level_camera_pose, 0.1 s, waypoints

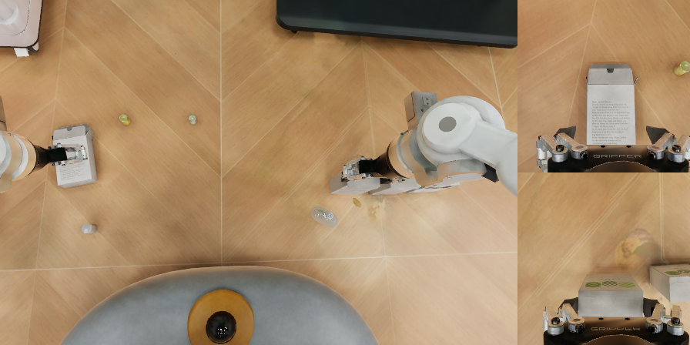R 294 651 135, -1 100 -1, 100 1 -3, 74. L -337 701 175, -6 97 24, 97 0 22, 90. Camera 776, 11 97 22, 99 -11 0
R574663284499600499600501497074 L416675294494597524597500522090

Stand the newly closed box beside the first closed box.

R577667285500600499600500500068 L416675294495597524598500522090
